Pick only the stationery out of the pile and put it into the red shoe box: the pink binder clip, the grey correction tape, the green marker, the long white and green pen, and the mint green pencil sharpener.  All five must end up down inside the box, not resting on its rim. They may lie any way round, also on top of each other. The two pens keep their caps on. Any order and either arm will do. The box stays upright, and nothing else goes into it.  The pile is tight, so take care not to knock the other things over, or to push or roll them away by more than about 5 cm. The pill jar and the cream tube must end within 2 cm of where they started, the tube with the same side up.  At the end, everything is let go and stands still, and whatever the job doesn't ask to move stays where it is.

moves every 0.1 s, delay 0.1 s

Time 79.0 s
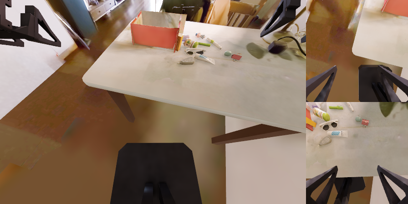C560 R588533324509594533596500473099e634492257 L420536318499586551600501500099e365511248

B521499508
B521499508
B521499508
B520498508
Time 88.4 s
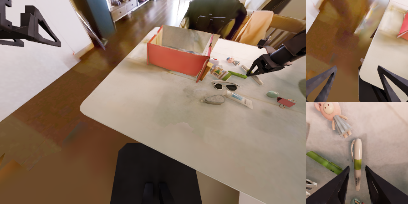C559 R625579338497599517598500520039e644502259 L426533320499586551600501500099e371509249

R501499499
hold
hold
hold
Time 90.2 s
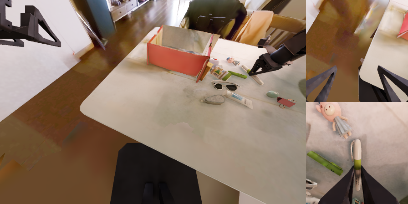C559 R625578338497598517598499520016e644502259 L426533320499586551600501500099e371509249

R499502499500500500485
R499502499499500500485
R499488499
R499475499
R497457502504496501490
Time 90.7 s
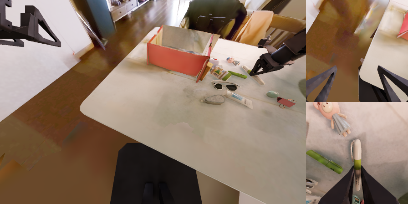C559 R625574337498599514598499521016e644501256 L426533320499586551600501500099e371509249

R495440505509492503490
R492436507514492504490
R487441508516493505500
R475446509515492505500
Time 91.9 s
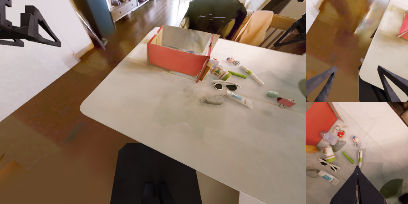C559 R618545341488593535594499534000e646498249 L426533319499586551600501500099e371509249

R498498500
R501507498498501500514
R505515496496502499509
R509526494493503498519
R511538491490504498512
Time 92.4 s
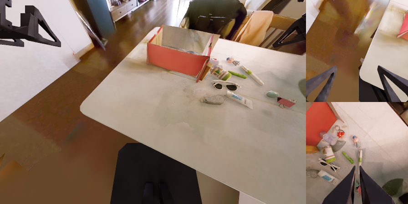C559 R619547341489594533594500533014e646498250 L426533319499586551600501500099e371509249

R513544492489505497523
R513542494489505496517
R508534496491503497509
R504533498494501498505
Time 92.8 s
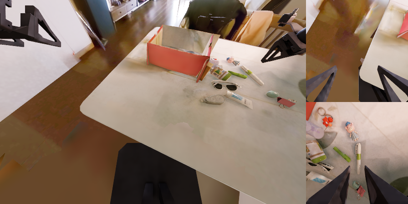C559 R623562338493598520596501528036e645500253 L426533320499586551600501500099e371509249

R504532499497501499505
R505531497496501498500
R504526497497501498500
R502521499
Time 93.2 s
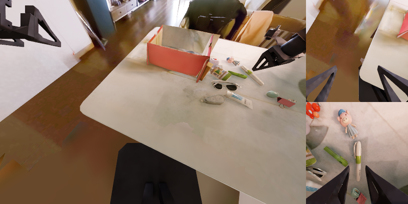C559 R623572338494598519596501526040e645501256 L426533320499586551600501500099e371509249

R501519498
R502517498
R502515499
R502514499
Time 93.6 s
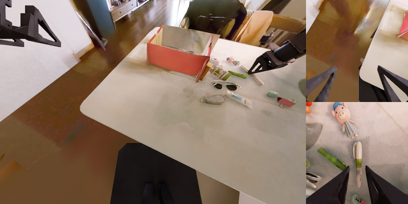C559 R623575338494598519597501526040e644502257 L426533320499586551600501500099e371509249

R502514498
R502513498
R502507498
R502503499
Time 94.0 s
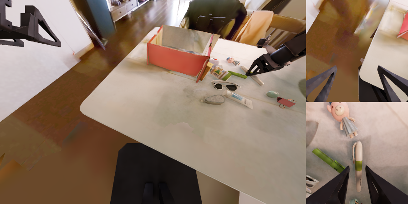C559 R623578338494598519597501526040e644503258 L426533320499586551600501500099e371509249

R502502500
R502502501
R502502501
R502502501
R501502501
R501502501
hold
R501502500
R502502500
hold
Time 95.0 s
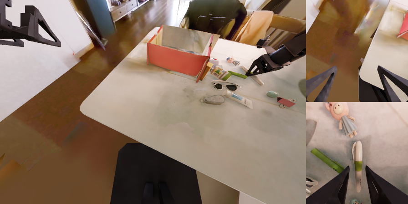C559 R624578338495598518597501526040e644503258 L426533320499586551600501500099e371509249

hold
hold
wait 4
R499500500500500500461
R500500500500500500461
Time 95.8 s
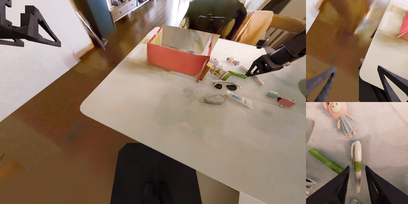C559 R624578338495598518597500526025e644503258 L426533320499586551600501500099e371509249

R499500500500500500476
R500500500500500500485
R499500500500500500485
R500500500500500500485
R499487499
R499474499
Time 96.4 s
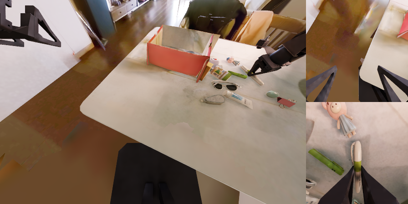C559 R624578337496599516597500526016e644502258 L426533320499586551600501500099e371509249

R498455502504496502490
R495441504507493503490
R494436506513494505490
R490438506517493507490
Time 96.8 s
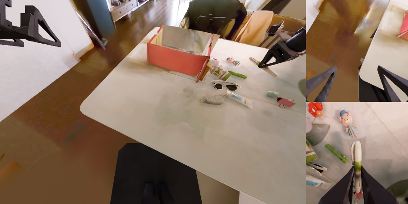C559 R623557339493597523594499534016e645499253 L426533320499586551600501500099e371509249

R483441505516492507490
R477441508515492507490
R466445512511491506490
R461450515507492504490
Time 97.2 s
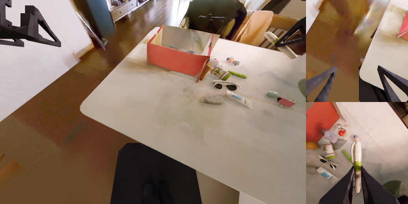C559 R618540342483592536591501541016e645497250 L426533320499586551600501500099e371509249

R457462517506491502490
R459471516506492502490
R465478512504494503490
R475483507503495502490
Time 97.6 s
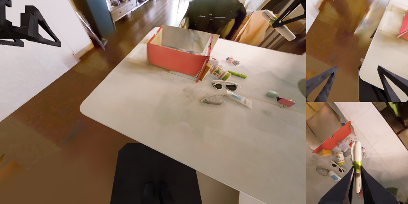C559 R604531348478590538587500549016e642493256 L426533320499586551600501500099e371509249

R473485509503495502490
R469486511503495502490
R461486514503493502490
R472489509503495502490
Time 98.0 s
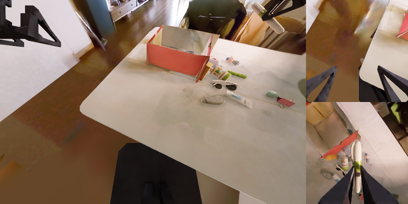C559 R592527353475589539583499556016e639490263 L426533320499586551600501500099e371509249

R476493509502496502490
R473495512501496502490
R463494515501494502490
R473497509500496502490
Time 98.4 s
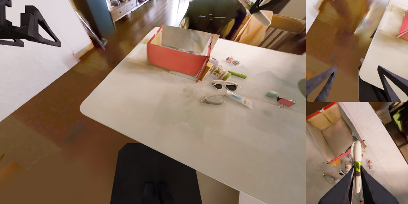C559 R581525358472588540580498560016e635488270 L426533320499586551600501500099e371509249

R477500509499497502490
R473500512500496502490
R463500515500494502490
R473499509499496502490
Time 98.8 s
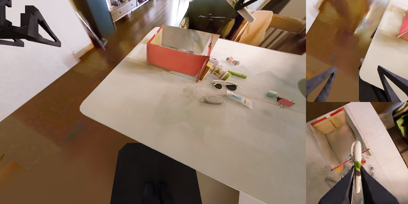C559 R569525363470588537576498565016e628486278 L426533320499586551600501500099e371509249

R477498510499497502490
R473498513500496502490
R464500515499495502490
R473500508499496502490
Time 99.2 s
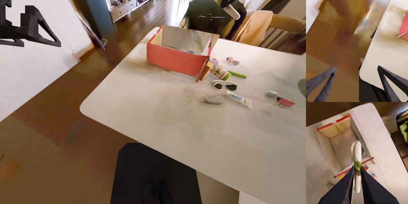C559 R560525367469588536573498569016e622484285 L426533320499586551600501500099e371509249

R477502509499497501490
R474504512498496501490
R464506515498495500490
R474504509498497501490
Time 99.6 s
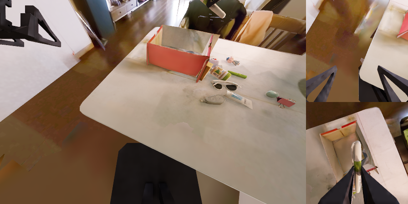C559 R550526372468589533568498573016e614484292 L426533320499586551600501500099e371509249

R488515505498497501490e492512511
R496528504497496500490
R494540504496496499490
R493539502495496497490
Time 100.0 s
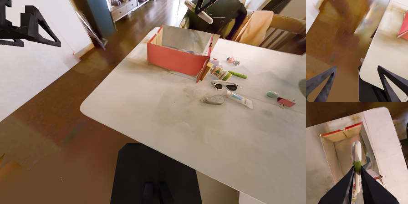C559 R545537373468591527563499578016e608488299 L426533320499586551600501500099e371509249

R497539500494495494490
R501540500494496494490
R502527500496498497490
R502528500495498495490
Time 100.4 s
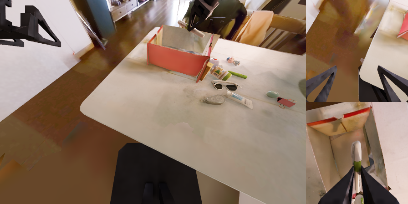C559 R544548373472594520559500581016e604492303 L426533320499586551600501500099e371509249

R502531500494496492490
R499540500493496491490
R500541499495497494490
R502534500497497497490
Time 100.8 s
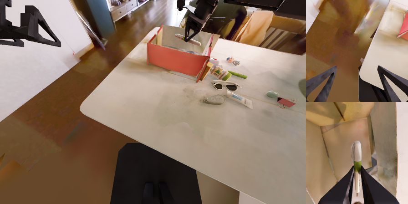C559 R544560373482598513553499585016e599496306 L426533320499586551600501500099e371509249

R503528499497498498490
R501523500497499498490
R499518499498498499490
R500515499
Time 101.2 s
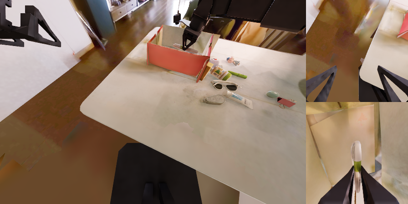C559 R545568374485598510550499587016e596500309 L426533320499586551600501500099e371509249

R502514499
R501514498
R501513498
R500512498
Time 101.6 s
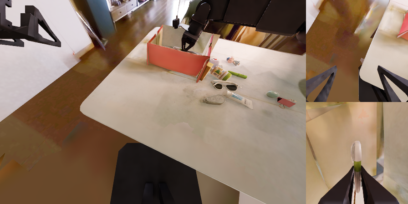C559 R545572374485598510550499587016e596502309 L426533320499586551600501500099e371509249

R500512499
R500511498
R500509498499500500514
R500506498499500500514
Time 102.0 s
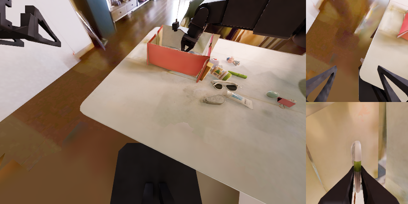C559 R545574374485598510550499586017e596503310 L426533320499586551600501500099e371509249

R499504498499500500512
R499505498
R499504498
R500505498
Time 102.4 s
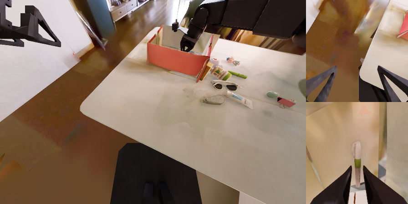C559 R545574374485598510550499587028e595503310 L426533320499586551600501500099e371509249

R500504498
R500504498
R500504498
R500504498
R500504498
R500504498
R500503499
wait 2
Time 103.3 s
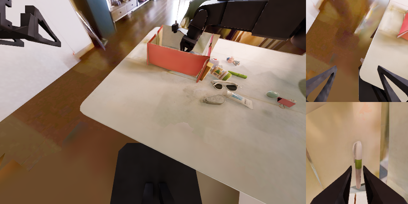C559 R545575373485599508550500587028e595503310 L426533320499586551600501500099e371509249

hold
R500487500
R500474500
R500453500503499505500
R502435502507499508500
R512428497509499512500
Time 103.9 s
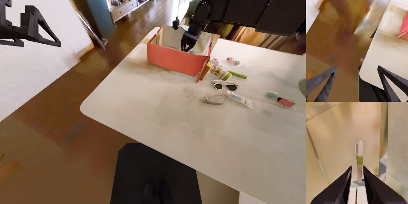C559 R546562372480597510549501587028e601499305 L426533320499586551600501500099e371509249

R520434491510499514500
R531447483508499512500
R535452476507498510500
R533463477505499507505
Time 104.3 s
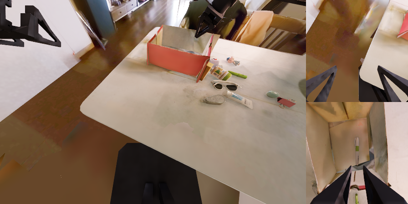C559 R559545366467593518549501587029e615493295 L426533320499586551600501500099e371509249

R529471479503499503505
R526477480502498501500
R515480487502498502500
R519483487503499502500
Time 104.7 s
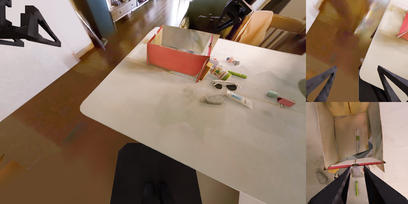C559 R569541360465592517548501588032e625492285 L426533320499586551600501500099e371509249

R524485483503499502500
R533484480503500502500
R522484487
R518487487502499501505
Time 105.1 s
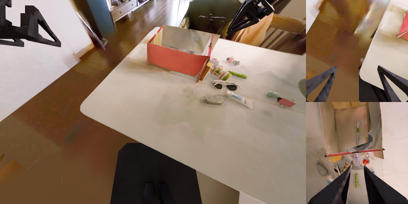C559 R580540354465592518548501588033e631493278 L426533320499586551600501500099e371509249

R521489482502497501505
R531489480503500502500
R524490486503501502500
R519494487
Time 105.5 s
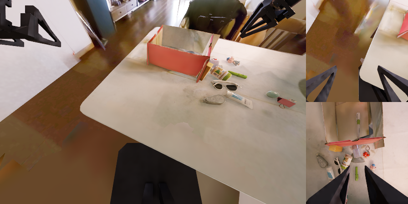C559 R590540348464592518547501588036e636494271 L426533320499586551600501500099e371509249

R520500484502498500500e510497481
R530505481e512499476
R525502486
R518509489498500495500
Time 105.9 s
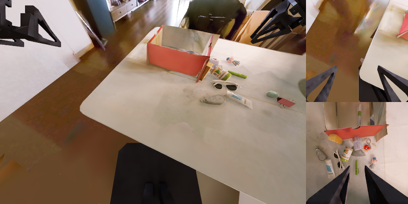C559 R599543343465592517547502588036e639494266 L426533320499586551600501500099e371509249

R517517489496498490500
R517521489496499489500
R509512493498500494500
R503513494498499497505
